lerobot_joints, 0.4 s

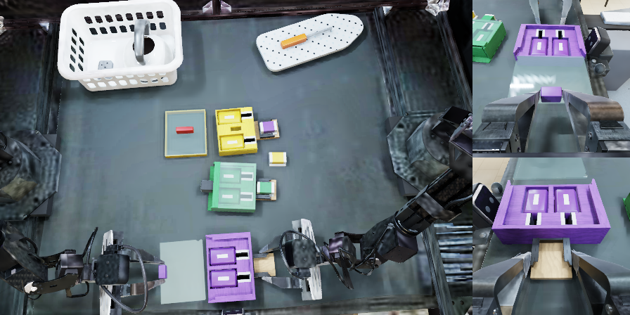R joints 45 24 41 61 -43 -25, -219 -72 18, -2 84 -54, 100 1 -1, 46. L joints -56 13 48 -82 -45 35, -224 141 53, 0 -83 -57, -100 -2 2, 25. Camera -279 -7 831, 34 -2 -94, -6 -100 0
{"right_j1.pos": 44.5, "right_j2.pos": 24.0, "right_j3.pos": 40.7, "right_j4.pos": 60.9, "right_j5.pos": -42.8, "right_j6.pos": -25.0, "right_grip.pos": 74, "left_j1.pos": -56.3, "left_j2.pos": 12.7, "left_j3.pos": 47.5, "left_j4.pos": -81.7, "left_j5.pos": -45.3, "left_j6.pos": 35.1, "left_grip.pos": 41}

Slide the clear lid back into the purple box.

{"right_j1.pos": 44.5, "right_j2.pos": 24.0, "right_j3.pos": 40.7, "right_j4.pos": 60.9, "right_j5.pos": -42.8, "right_j6.pos": -25.0, "right_grip.pos": 0, "left_j1.pos": -54.2, "left_j2.pos": 12.7, "left_j3.pos": 47.0, "left_j4.pos": -80.2, "left_j5.pos": -43.4, "left_j6.pos": 35.6, "left_grip.pos": 0}
